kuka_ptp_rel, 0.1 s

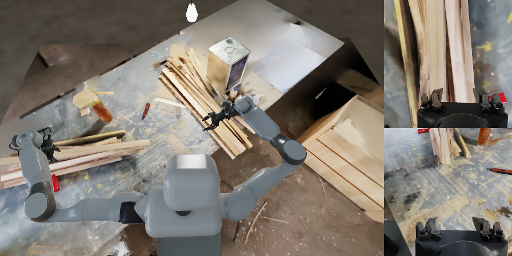R joints 47 33 -83 85 59 -15 -68, 506 -124 256, -3 70 -72, 100 3 0, 70. L joints 61 9 -29 -61 1 -23 81, 337 778 223, 9 12 -99, -99 -11 -11, 62. Camera -85 -38 1325, 47 -1 -88, -3 -100 -1

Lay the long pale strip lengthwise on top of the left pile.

R: GRIP(69.6)
L: PTP_REL {A1 -0.63, A2 -0.14, A3 0.67, A4 -0.14, A5 0.07, A6 0.06, A7 -0.01}
L: GRIP(62.1)
